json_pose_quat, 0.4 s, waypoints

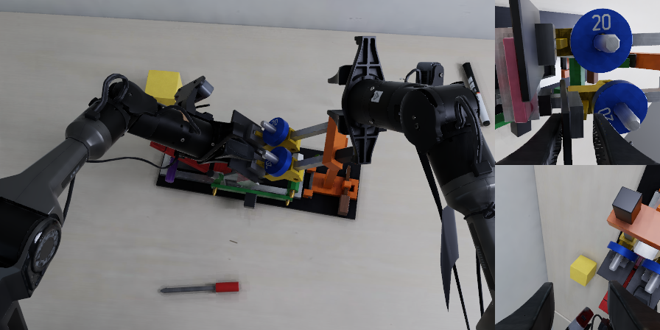R 410 -102 288, 52 38 -77, -81 -8 -58, 39. L 375 36 145, 4 -77 -63, -8 -63 77, 24. Camera -1 -14 951, 40 4 -91, 10 -99 0
{"right": {"position": [0.410, -0.102, 0.288], "rotation": [0.329, -0.729, 0.595, -0.085], "gripper": 0.039}, "left": {"position": [0.375, 0.036, 0.145], "rotation": [0.428, 0.903, -0.025, 0.036], "gripper": 0.024}}

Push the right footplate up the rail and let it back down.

{"right": {"rotation": [0.329, -0.728, 0.595, -0.086], "gripper": 0.040}, "left": {"position": [0.376, 0.047, 0.123], "rotation": [0.423, 0.906, -0.016, 0.023], "gripper": 0.025}}
